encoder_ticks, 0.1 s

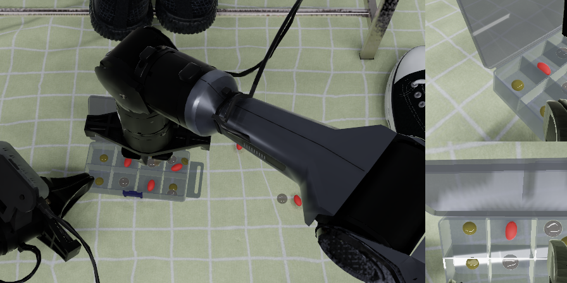R joints 49 131 -107 -1 67 57, 306 57 42, 2 3 -100, -11 -99 -3, 9. L joints -6 112 -10 40 -70 5, 270 145 31, 61 -65 -45, -72 -69 1, 0. Camera 12 -1 714, 42 -3 -91, -1 -100 2
2611,3536,833,2035,2812,2700,9,1978,3323,1931,2499,1252,2101,0

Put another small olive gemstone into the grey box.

2614,3539,829,2034,2810,2703,0,1973,3334,1926,2485,1258,2104,0
